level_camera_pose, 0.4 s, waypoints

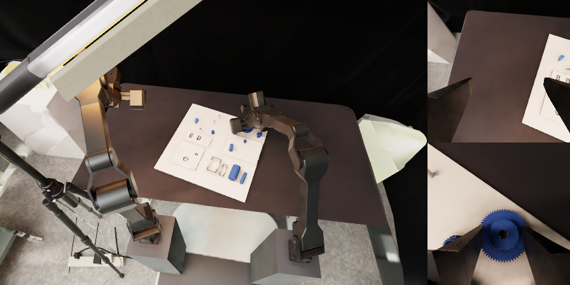R 174 815 652, -14 83 54, 97 0 25, 42. L -282 564 532, -1 81 59, 100 0 1, 79. Camera 848, 2 83 56, 100 -3 0
R543704413486583554597500525042 L430641383499581559600500501079

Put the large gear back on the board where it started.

R543697408484582555597501526079 L430641383499581559600500501080
